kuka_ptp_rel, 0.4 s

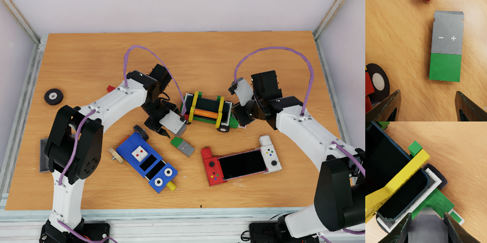R joints 12 95 61 -27 -10 -16, 380 -191 88, 42 27 -87, 53 -85 -1, 30. L joints -31 127 97 -59 28 96, 327 25 46, -22 -41 -88, -81 58 -7, 52. Camera 0 -3 863, 40 -1 -92, -1 -100 1

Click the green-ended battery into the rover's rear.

R: PTP_REL {A1 0.00, A2 0.00, A3 0.00, A4 0.03, A5 0.09, A6 0.02}
R: GRIP(15.5)
L: PTP_REL {A1 -0.15, A2 0.17, A3 0.16, A4 0.01, A5 -0.12, A6 -0.09}
L: GRIP(51.7)
